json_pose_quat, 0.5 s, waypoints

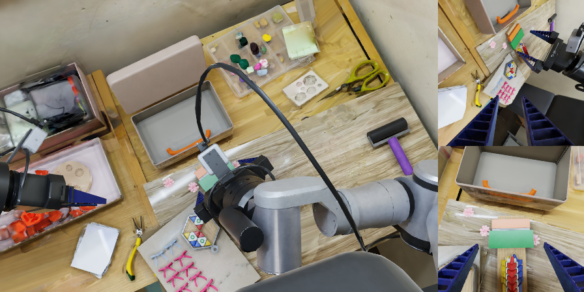R 313 -30 53, 50 18 -85, 34 -94 0, 101. L 329 196 161, -23 -73 -64, -20 -61 77, 36. Camera 181 19 957, 21 -7 -97, -32 -95 0
{"right": {"position": [0.313, -0.030, 0.053], "rotation": [0.048, -0.947, -0.164, -0.272], "gripper": 0.101}, "left": {"position": [0.329, 0.196, 0.161], "rotation": [0.419, 0.895, -0.140, -0.065], "gripper": 0.036}}

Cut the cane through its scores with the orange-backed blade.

{"right": {"position": [0.319, -0.028, 0.029], "rotation": [0.046, -0.947, -0.165, -0.271]}, "left": {"rotation": [0.419, 0.895, -0.141, -0.065], "gripper": 0.035}}
